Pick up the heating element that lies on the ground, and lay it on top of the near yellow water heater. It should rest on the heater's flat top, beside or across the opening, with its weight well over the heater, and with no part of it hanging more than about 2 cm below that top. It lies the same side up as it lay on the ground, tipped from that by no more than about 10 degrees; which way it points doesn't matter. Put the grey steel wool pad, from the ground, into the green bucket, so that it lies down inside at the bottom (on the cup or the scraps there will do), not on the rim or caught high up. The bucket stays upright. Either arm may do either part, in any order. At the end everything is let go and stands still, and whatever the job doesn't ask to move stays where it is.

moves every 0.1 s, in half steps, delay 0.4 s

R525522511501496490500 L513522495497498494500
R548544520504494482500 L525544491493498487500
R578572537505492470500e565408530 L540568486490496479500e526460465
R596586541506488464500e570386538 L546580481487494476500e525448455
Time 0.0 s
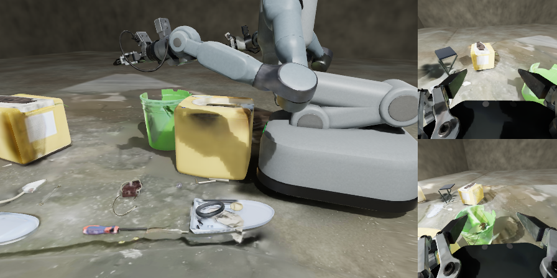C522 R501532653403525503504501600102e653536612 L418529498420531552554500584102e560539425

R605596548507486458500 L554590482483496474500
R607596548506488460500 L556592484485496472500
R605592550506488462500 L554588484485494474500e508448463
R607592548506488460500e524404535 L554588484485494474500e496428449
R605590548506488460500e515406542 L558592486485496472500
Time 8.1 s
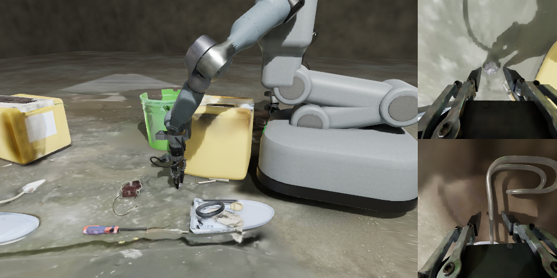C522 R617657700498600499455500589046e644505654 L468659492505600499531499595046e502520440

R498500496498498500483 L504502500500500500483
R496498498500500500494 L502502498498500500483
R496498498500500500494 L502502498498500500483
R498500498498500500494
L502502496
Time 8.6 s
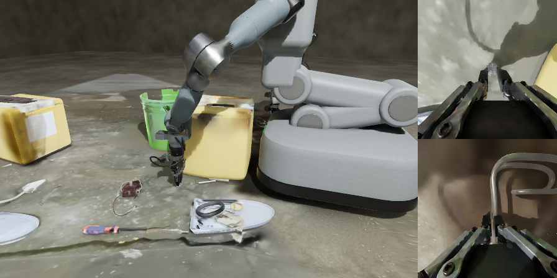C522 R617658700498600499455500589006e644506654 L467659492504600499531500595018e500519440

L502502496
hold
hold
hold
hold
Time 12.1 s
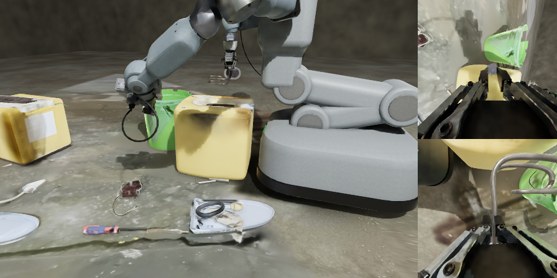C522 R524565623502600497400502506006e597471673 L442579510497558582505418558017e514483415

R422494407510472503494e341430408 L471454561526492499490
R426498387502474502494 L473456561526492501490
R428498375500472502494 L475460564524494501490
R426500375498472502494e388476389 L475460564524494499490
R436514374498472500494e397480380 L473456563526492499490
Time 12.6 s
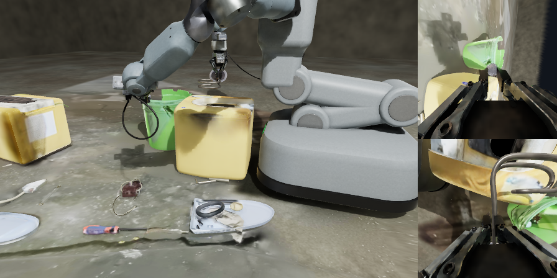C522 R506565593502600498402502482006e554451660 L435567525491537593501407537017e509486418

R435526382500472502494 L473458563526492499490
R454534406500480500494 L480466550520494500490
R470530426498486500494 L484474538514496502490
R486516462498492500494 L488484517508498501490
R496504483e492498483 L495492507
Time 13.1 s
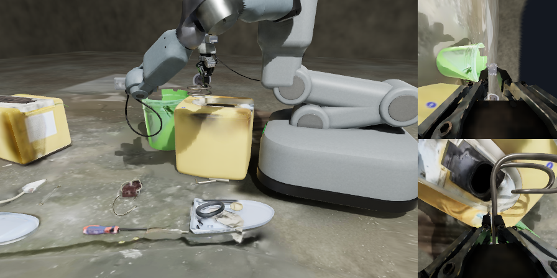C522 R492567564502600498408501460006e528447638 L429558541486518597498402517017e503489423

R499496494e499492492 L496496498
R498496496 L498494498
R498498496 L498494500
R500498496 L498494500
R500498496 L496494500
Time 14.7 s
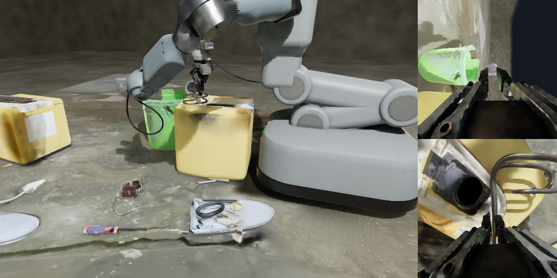C522 R487572552502600498412501452006e519450625 L427554547484509598498400509016e500492427

R500504500500502500494
R502512502
R504514502502504500494
R506516505
R506518505500504500494
R507518505
R509518507500504498494e496502496
R509518505502504498494e497500492
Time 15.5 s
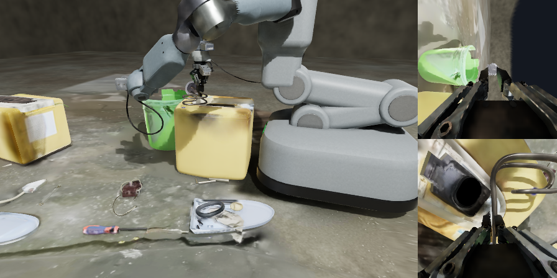C522 R487574552502600498411501454006e518451625 L427554547484509598498400509016e500492427

R505518507502504500494
R504516504
R506516505
R504514504
R504514504
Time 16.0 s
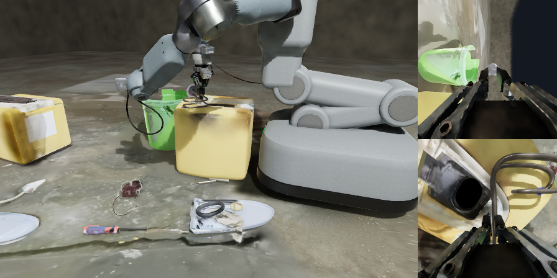C522 R488577552501600498410500456006e518453625 L427554547484509598498400509016e500492427

R502514504e495498489
R501516506e495498489
R500500500
hold
R500500502
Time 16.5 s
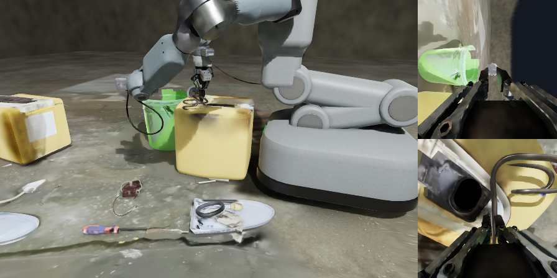C522 R488579552502600497410500457006e517454624 L427554547484509598498400509016e500492427

R500500504
R500502504
R502502504
R502502504
R502500504500500500540
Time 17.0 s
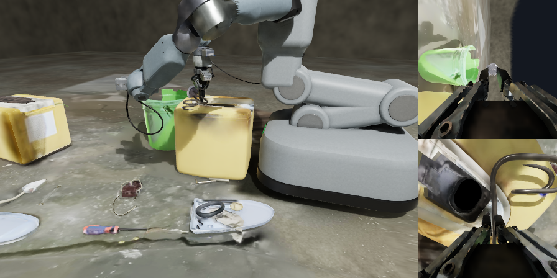C522 R488579552502600498410500457006e517452623 L427554547484509598498400509016e500492427

R502500504500500500540
R502470504500500500534
R504440502500500498515
R501400508
R498380516
R470402551490504497510e559438547
R447438580483510494510e560474573
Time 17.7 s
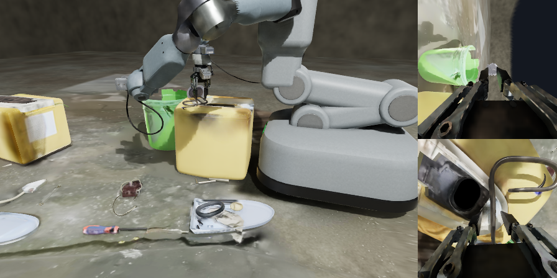C522 R487575552501600497410500457044e519450625 L427554547484509598498400509016e500492427

R429478615481516490508 L515500530
R426500616479516490500 L531502560
R426512620479516490500 L557500601
R426514618481516488500 L571498623
R424514616481516488500 L577496634
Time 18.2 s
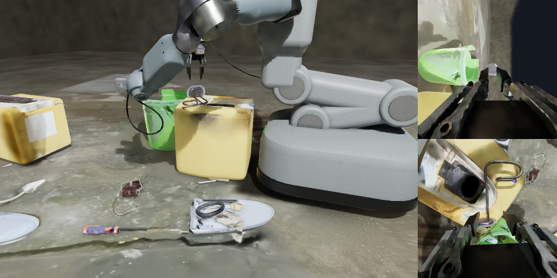C522 R479553561503599487409498459054e530439634 L427554548483509598498400509016e500493427

R424514616479516490500 L578498632e486554537
R426514620479516490500 L572500625e489566541
R424512620479516488500 L565496620
R437510595483514490500 L544496608
R451512575489510495500 L529500598
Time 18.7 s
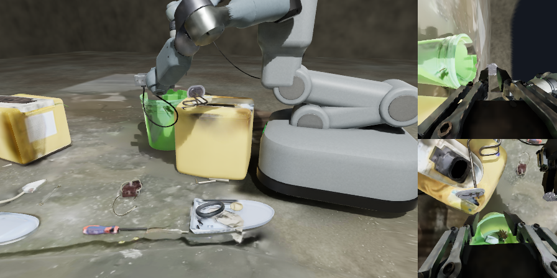C522 R460553587508594467405498470055e534450646 L439555573483510598498400510016e495497434

R479510540494504495500e478516479 L504504587e489556559
R496510518e488494485 L491508583e495562562
R509510511 L483504564
R509508509 L484504549
R507506507 L489504523
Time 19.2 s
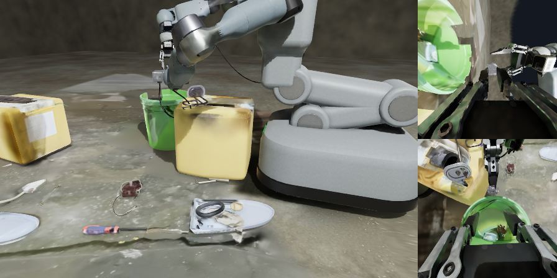C522 R444554609510587451402499479055e529463646 L450555600484509598498400509016e490509447

R507506505 L495502509e505514507
R507506505 L496500502e506510499
R507508505
R507508505
R507508505
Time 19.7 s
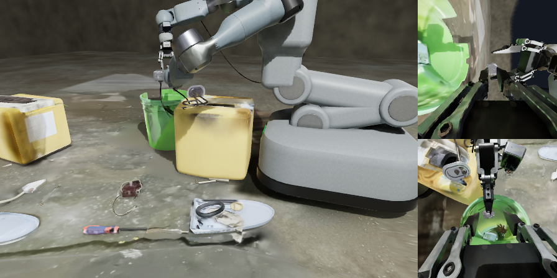C522 R443554610510587451402500479055e527463644 L448556612484509598498400509016e489517457

R510508503
R510508503
R508506503
R508506503
R508506503
R508506503
R508506503
R508506503
R506504501
R506502501
R504502500
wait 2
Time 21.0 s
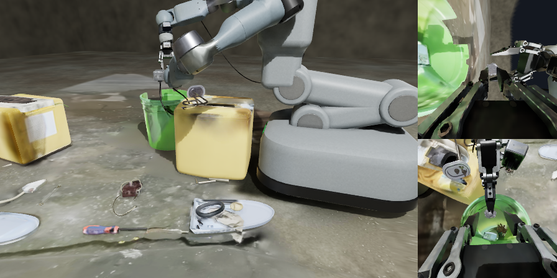C522 R444554611511587452402500479055e527463644 L448557613484509598498400509016e490518457

hold
R504500500500500500494
R506500497500500500494
R504500496500502500488
R498498498500502502488
R494498499500500502488
R494498501500500502488
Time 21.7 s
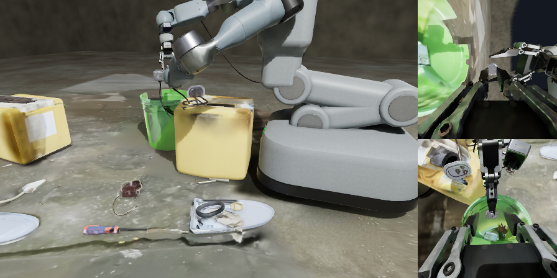C522 R445555610511587452402501479053e527463644 L448557613484509598498400509016e490518457

R494500499500500502488
R496500500500500500488
R496500500500500500488
R498498500500500502488
R500498500500500502488
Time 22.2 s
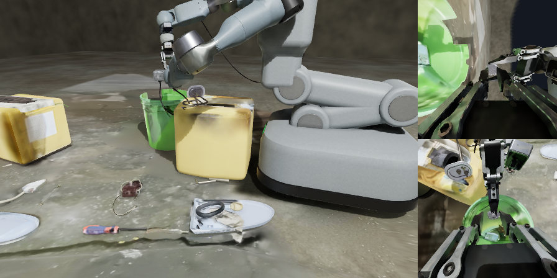C522 R445555610511587452402501479034e528462644 L448557613484509598498400509016e490518457

R498498498500500500488
R498500498500500500490 L496500498
R498500498500500500492 L494500497
R498500498500500500495 L496502498
R500500498500500500495 L496502498
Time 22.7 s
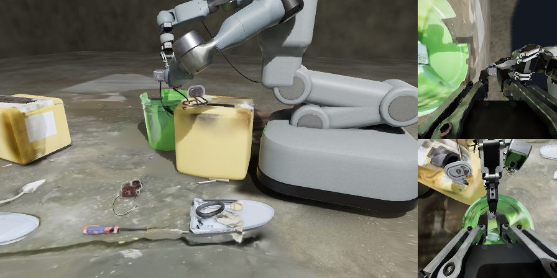C522 R445555611511587452402501479015e528462644 L449556613484509598498400508016e490518457

R500500498500500500504 L496502498
hold
hold
hold
hold
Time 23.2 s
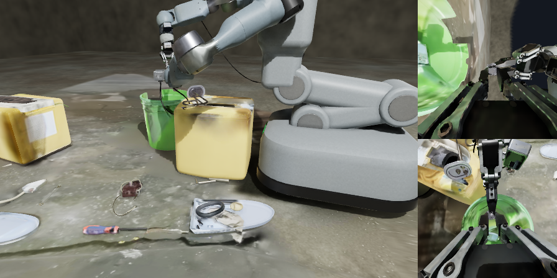C522 R445555610511587452402501479014e528463644 L449556613484509598498400508016e490518457

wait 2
L498500498500498500515
L498500496500498500515
L499500492500500500513
L501496490
Re497486492 L506486462e522506462
Re497484490 L511478439e533502437
R498532516510512503500 L505470406
R494560517513524508500 L512464395
R505600523517534508500 L493466384
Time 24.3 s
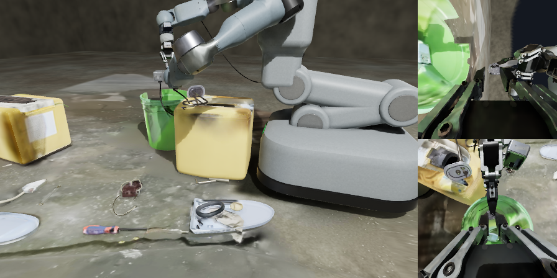C522 R445555609511586451402501479014e528462645 L449557609484509598498400509030e492516452

R507622525521540508500 L483468387e551472423
R512632519523544509500 L480474411e545484445
R511634513523544509500 L483480434
R509636505516526504500 L499488472
R506638499506512501500 L503496492
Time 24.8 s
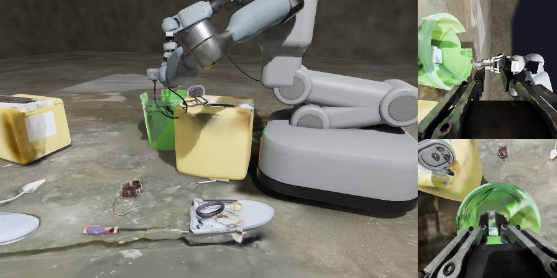C522 R444569616498592460400497499014e530461646 L446551584483510598498400509030e500511435

R492638497502506502500 L511496507
R488636497 L511496507
R485632492 L511496507
R483628492 L509496507
R483610494 L509496507
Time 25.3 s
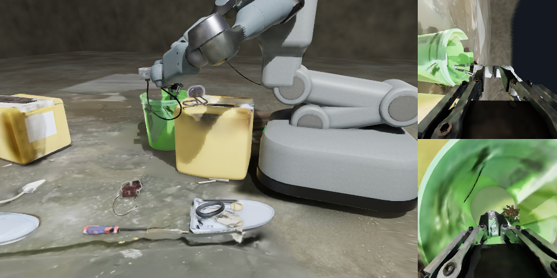C522 R446606619485596475403491523015e528475645 L442549572483510598498400509030e505508427

R480594496 L509496507
R480572498 L507496507e506512501
R486558498 L507496507e506512501
R490538499 L507496505
R492526501 L507498505
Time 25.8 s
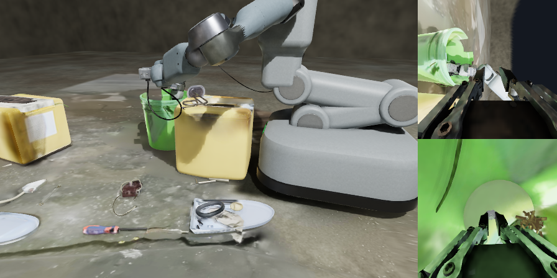C522 R444636616485596475403491523015e522497635 L442549572483509598498400509030e506508428

R493512507 L507498505
R494504515 L507498505
R491498509 L507498505
R492496501 L507498505
R492496501 L506498505
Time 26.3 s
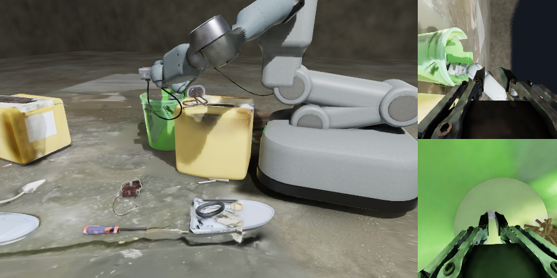C522 R443646614485596475403491524015e520507626 L442549572483509598498400509030e506509428

R492496501 L504498504
R490496501
R490496501
R490496501
R490496501
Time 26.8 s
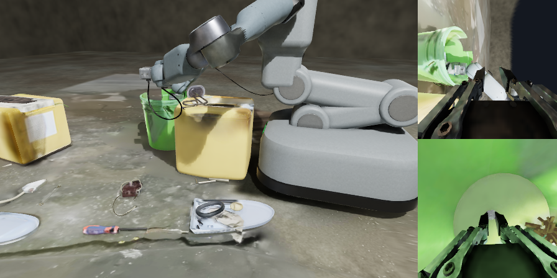C522 R443646615485596476403491524015e520507625 L443548573483509598498400509030e506509428

R490496501
R492496501
R496498502
R498498500
hold
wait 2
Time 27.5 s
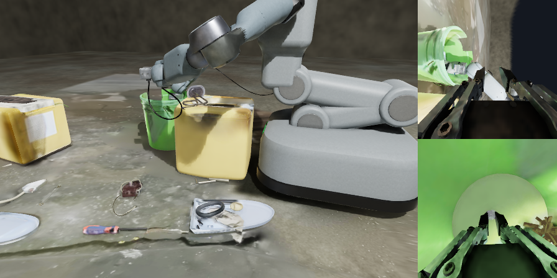C522 R442646615485596476403491524015e520507624 L443548573484509598498400509030e506509428

hold
R498498502500500500522
R500498502500500500522
R502468504500500500517
R505438507500500500505
R505400513
R509382511
R511374509
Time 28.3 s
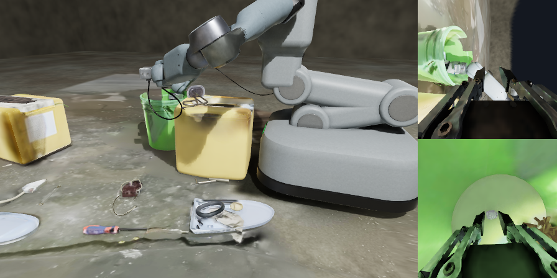C522 R442645615484596475403490524033e520505626 L443548573484509598498400509030e506509428

R511374507
R513374508
R513374510e539406543
R517374510e544412539
R514372504
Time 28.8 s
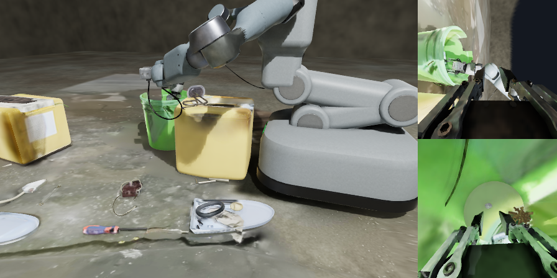C522 R444616619484596476404490525035e522478638 L443548573484509598498400509030e506509428

R512370503
R511370507
R511398505
R509422505
R510464501
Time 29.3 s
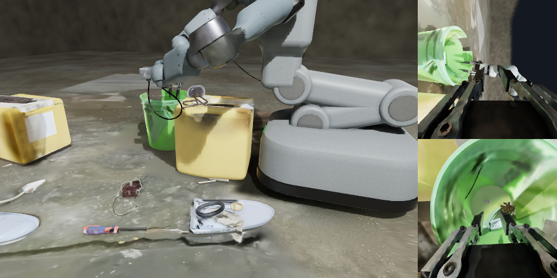C522 R447585622484596476404490524035e531457646 L443548573484509598498400509030e506509428

R506488501
R508502499
R508502499
R508502499
R508502499
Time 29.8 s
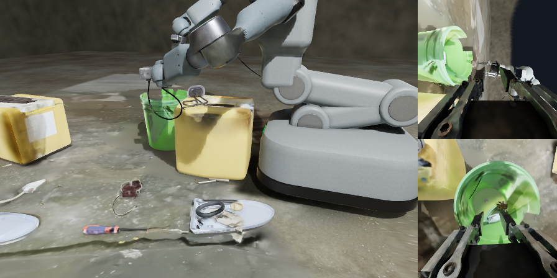C522 R447569624483595476404489524035e537445647 L443548573484509598498400509030e506509428

R506502499
R504502498
hold
hold
hold
hold
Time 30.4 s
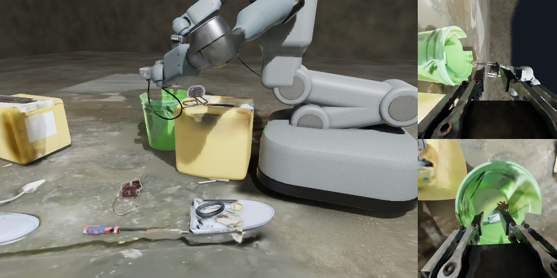C522 R448569623484596476403490524035e537445647 L443548573484509598498400509030e506509428

hold
hold
hold
hold
hold
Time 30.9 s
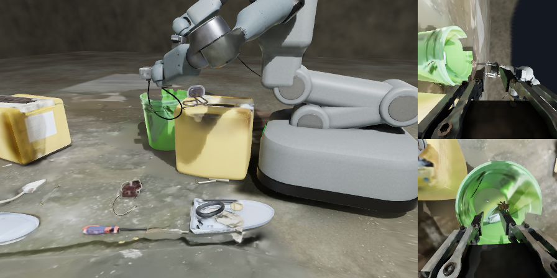C522 R448569623484596476403490524035e537445647 L443548573484509598498400509030e506509428

hold
hold
hold
hold
hold
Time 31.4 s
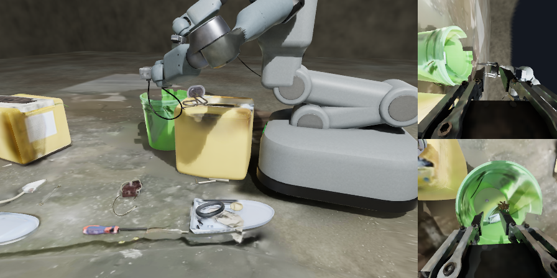C522 R448569623484596476403490524035e537445647 L443548573484509598498400509030e506509428

done
